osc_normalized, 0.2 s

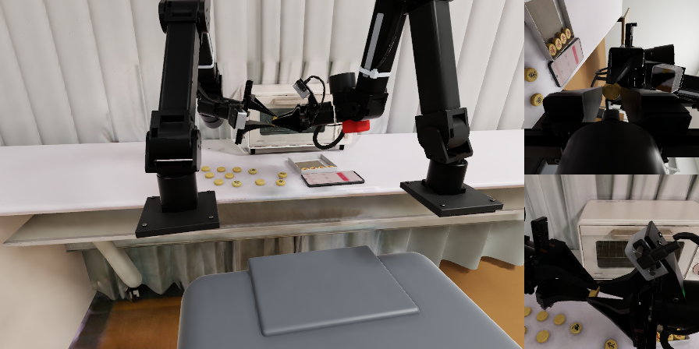R 308 17 158, 28 94 -19, -96 29 4, 25. L 314 30 161, -30 -93 -20, -3 -20 98, 25. Camera -470 174 352, 91 -14 -40, -15 -99 0

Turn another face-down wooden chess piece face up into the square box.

[-0.006, 0.002, -0.011, -0.002, 0.017, 0.011, 0.50, 0.005, 0.003, 0.000, 0.000, -0.004, 0.002, 0.50]
